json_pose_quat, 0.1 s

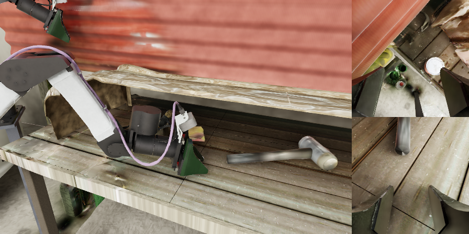R 603 -353 18, 94 -26 -21, -26 -96 0, 54. L 276 295 309, 84 0 -54, 0 -100 -1, 87. Camera 337 -847 408, 32 85 -41, 94 -35 0
{"right": {"position": [0.603, -0.353, 0.018], "rotation": [0.084, 0.771, -0.103, 0.623], "gripper": 0.054}, "left": {"position": [0.276, 0.295, 0.309], "rotation": [0.002, -0.877, 0.003, -0.481], "gripper": 0.087}}

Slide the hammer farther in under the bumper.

{"right": {"position": [0.566, -0.351, 0.047], "rotation": [0.085, 0.754, -0.102, 0.643], "gripper": 0.055}, "left": {"rotation": [0.002, -0.877, 0.004, -0.481]}}
